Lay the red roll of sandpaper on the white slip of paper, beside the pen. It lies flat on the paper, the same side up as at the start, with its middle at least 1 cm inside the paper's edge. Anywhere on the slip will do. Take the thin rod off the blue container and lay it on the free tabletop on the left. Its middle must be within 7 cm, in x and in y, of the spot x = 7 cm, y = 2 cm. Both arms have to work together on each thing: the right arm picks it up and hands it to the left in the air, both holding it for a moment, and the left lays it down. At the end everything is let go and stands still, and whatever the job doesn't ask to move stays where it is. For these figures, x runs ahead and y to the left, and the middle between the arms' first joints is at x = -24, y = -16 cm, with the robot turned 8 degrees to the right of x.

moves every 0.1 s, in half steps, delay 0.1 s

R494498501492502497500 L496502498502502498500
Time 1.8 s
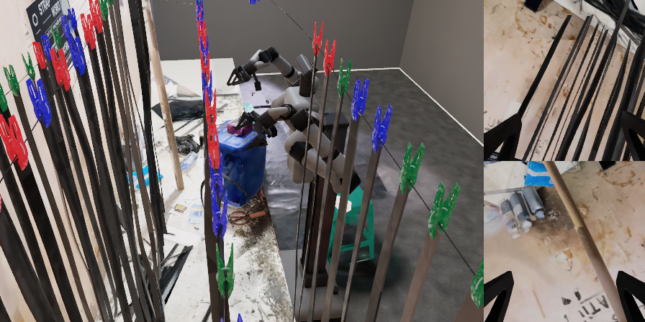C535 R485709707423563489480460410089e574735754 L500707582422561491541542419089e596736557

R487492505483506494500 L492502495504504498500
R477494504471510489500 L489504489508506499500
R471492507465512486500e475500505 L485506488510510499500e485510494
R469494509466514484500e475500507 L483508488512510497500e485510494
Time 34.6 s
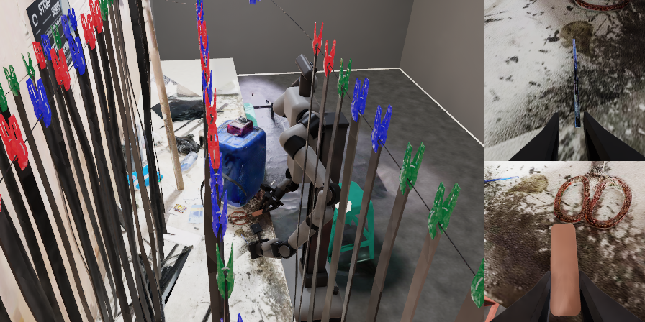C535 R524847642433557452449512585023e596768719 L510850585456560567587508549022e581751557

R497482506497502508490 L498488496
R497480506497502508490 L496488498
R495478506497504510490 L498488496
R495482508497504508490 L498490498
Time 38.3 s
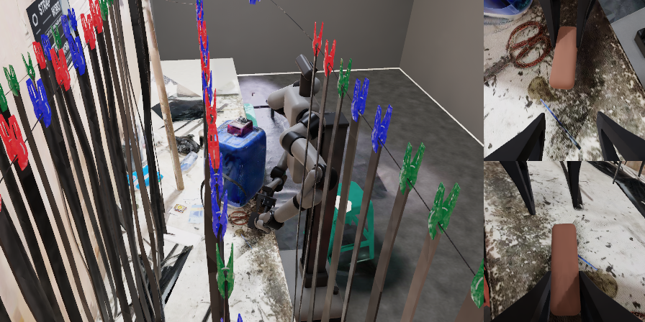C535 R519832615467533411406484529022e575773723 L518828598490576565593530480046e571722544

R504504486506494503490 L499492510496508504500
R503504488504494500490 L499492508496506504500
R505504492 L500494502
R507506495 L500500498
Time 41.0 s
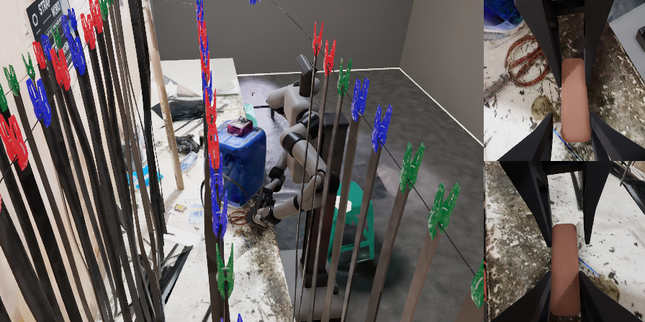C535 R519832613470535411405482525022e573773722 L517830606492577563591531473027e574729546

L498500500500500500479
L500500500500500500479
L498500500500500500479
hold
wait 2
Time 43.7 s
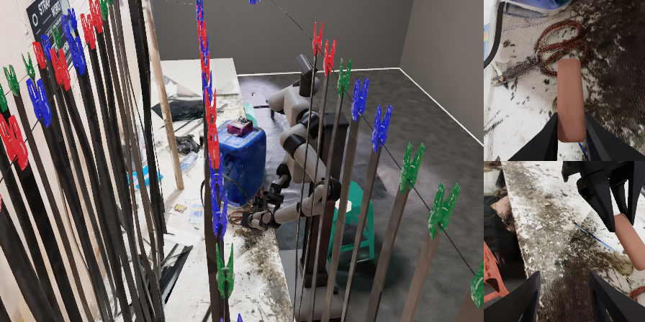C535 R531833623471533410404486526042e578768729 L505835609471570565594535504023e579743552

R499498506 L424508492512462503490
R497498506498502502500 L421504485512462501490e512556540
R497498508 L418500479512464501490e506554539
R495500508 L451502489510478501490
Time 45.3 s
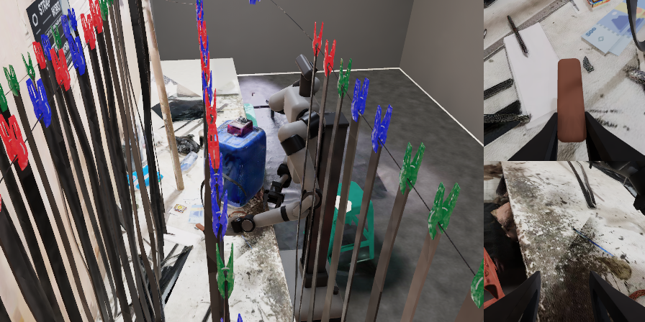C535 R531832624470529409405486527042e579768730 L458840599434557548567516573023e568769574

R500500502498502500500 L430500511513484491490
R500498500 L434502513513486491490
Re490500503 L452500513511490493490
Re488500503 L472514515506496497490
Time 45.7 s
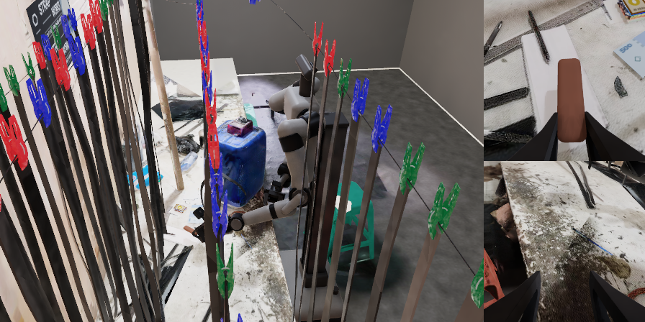C535 R531831625469528409405486528042e579768730 L445841599432558545559507581023e558771581

L487526511
L493530509
L493520509
L493518507
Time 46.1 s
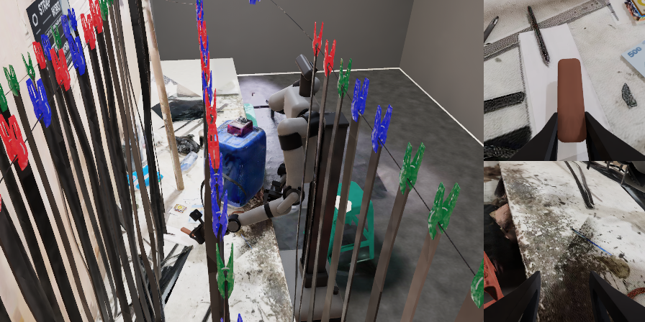C535 R531831624469528409405486528042e578768730 L443846601432558545557504582023e553772585

L489508507
L489506505500500500490
L491508505
L494510503
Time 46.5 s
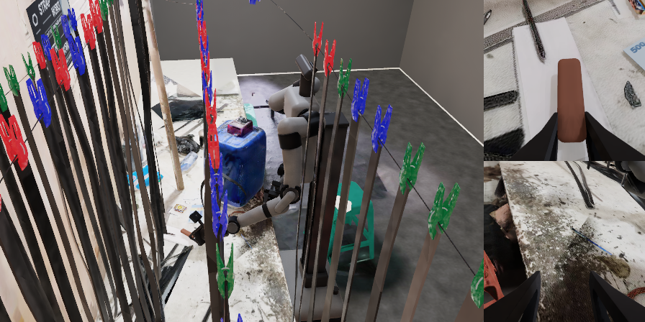C535 R531831624469528409405486528042e578768730 L442849602432558545558504582023e550772587

L494506503
L496502504
L496502504
L496500502
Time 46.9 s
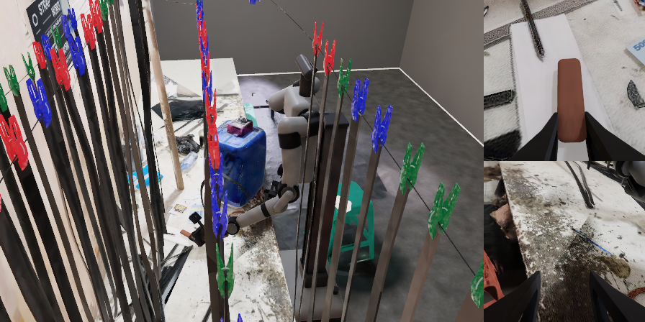C535 R532831624469528409405486528042e578768730 L442851602432558545557504582023e548771588

hold
hold
hold
L498498500498500500514
L498500500498500500511
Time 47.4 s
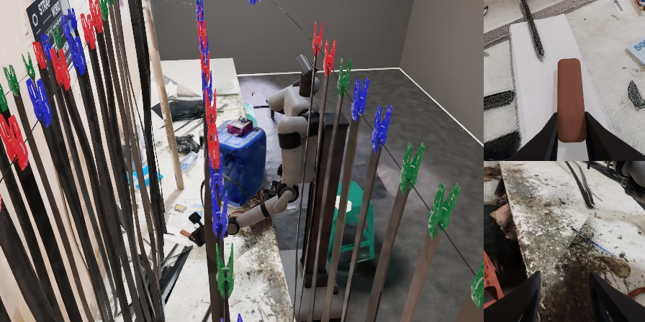C535 R532831624469528409405486528042e578768730 L442851602432558545558504582023e548771588

L500500500500500500510
hold
hold
hold
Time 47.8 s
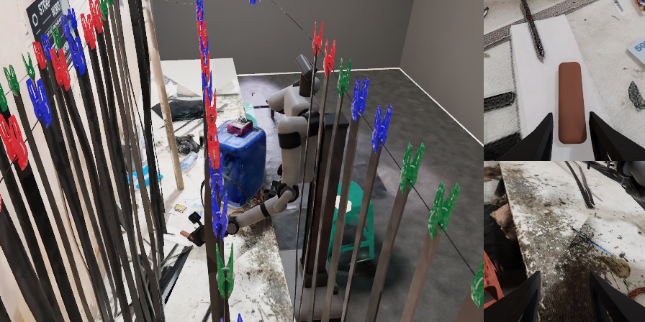C535 R532831624469528409405486528042e578768730 L441851602432558545558504582032e549771587

L511480493500500500511
L522460486500500500511
L531450477498500500509
L539460472
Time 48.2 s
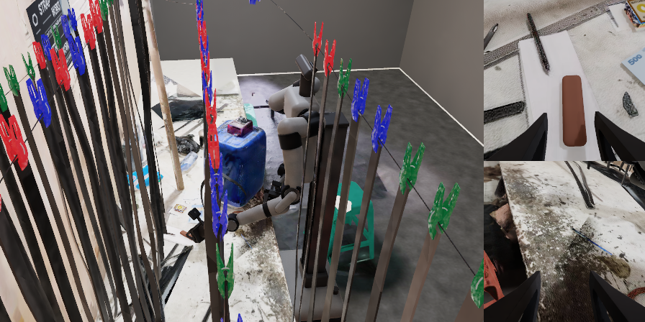C535 R532831624469528409405486528042e578768730 L441843601431557545558505581042e552771585

L532486483
L515502492
L506506497
L504504496
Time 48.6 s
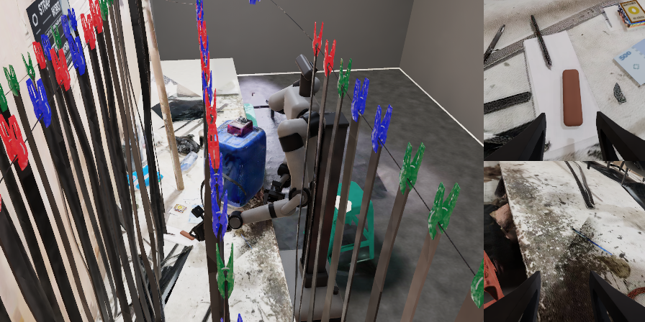C535 R532831624469528409405486528042e578768730 L446839599432558545558505581045e559771580

L504504496
L502504498
hold
hold
hold
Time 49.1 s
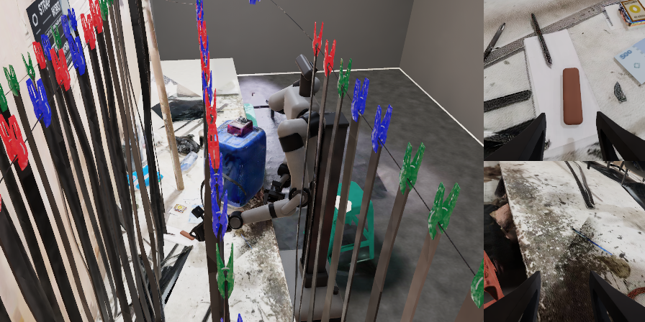C535 R532831624469528409405486528042e578768730 L446839599432558545558505581045e559771580

hold
hold
hold
hold
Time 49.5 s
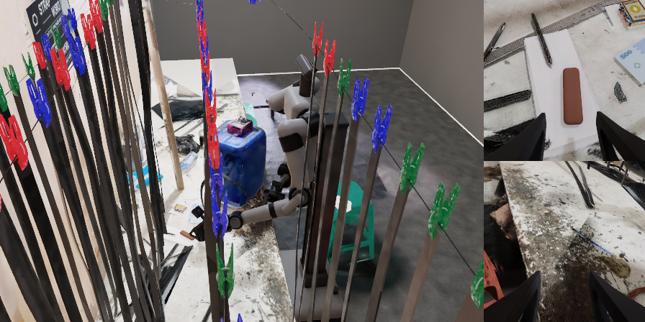C535 R532831624469528409405486528042e578768730 L446839599432558545558505581045e559771580

hold
hold
hold
hold
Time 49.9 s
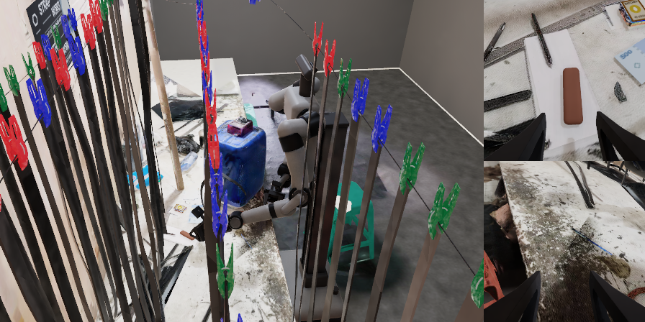C535 R532831624469528409405486528042e578768730 L446839599432558545558505581045e559771580

hold
hold
hold
hold
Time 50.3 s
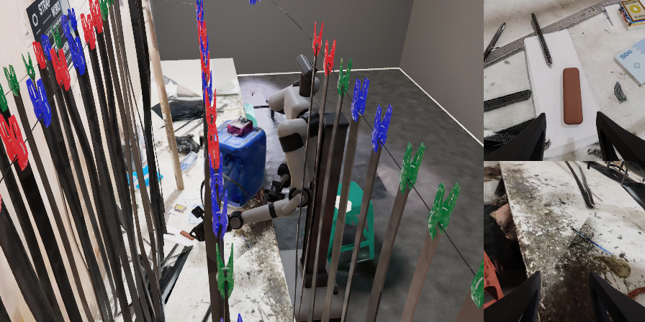C535 R532831624469528409405486528042e578768730 L446839599432558545558505581045e559771580

done
